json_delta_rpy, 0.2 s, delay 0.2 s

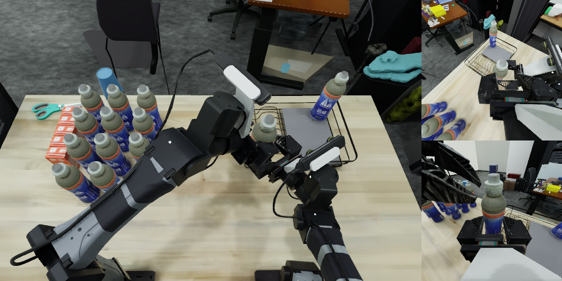R 350 -162 232, 84 53 -11, 53 -85 0, 61. L 319 -136 340, 48 -70 -53, -82 -57 2, 67. Camera -2 -5 848, 50 -2 -86, -1 -100 1

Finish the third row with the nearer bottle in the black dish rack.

{"right": {"grip": 0.22}, "left": {"position": {"x": 11.6, "y": -12.5, "z": -4.3}, "grip": 0.73}}
